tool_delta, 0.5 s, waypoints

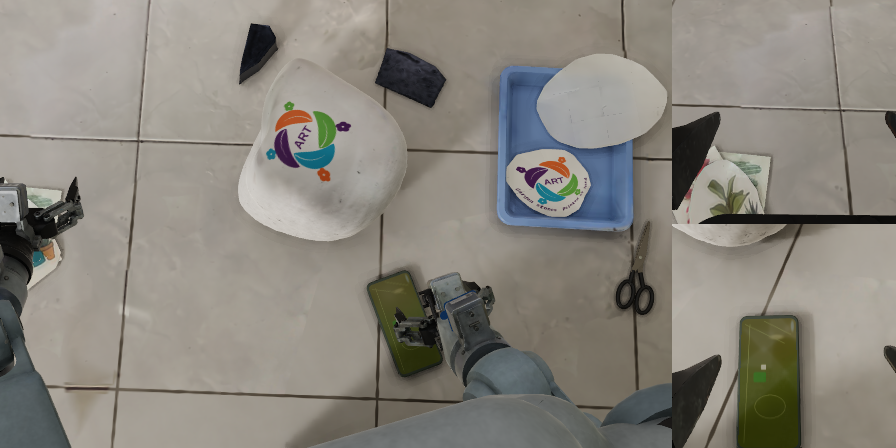R 137 1227 150, -20 86 47, 92 0 38, 101. L -419 1145 306, -2 60 80, 100 2 1, 101. Camera 1362, 0 98 21, 100 0 0

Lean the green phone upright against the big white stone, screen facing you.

R463466541498494504500
